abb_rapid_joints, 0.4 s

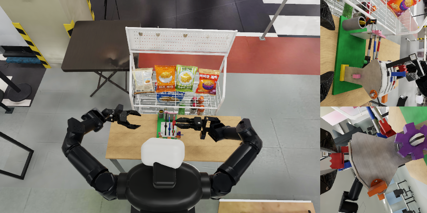R joints 90 -133 -32 -87 66 41 -64, 431 -97 206, 5 100 -1, -92 5 40, 29. L joints 92 130 46 -73 73 -29 -49, 475 141 138, 5 -88 -47, -100 -5 0, 80. Camera -112 20 1347, 50 -1 -86, 0 -100 1
T_ROB_R: MoveAbsJ [90.1,-132.8,-32.3,-86.7,65.7,40.8,-64.3], vmax, fine, tool0;
T_ROB_R: g_MoveTo 29.4;
T_ROB_L: MoveAbsJ [91.5,130.1,45.8,-73.4,73.1,-29.4,-49.0], vmax, fine, tool0;
T_ROB_L: g_MoveTo 80.0;

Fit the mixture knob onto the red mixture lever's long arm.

T_ROB_R: MoveAbsJ [90.7,-133.5,-32.9,-85.4,65.1,40.6,-65.4], vmax, fine, tool0;
T_ROB_R: g_MoveTo 0.0;
T_ROB_L: g_MoveTo 80.1;
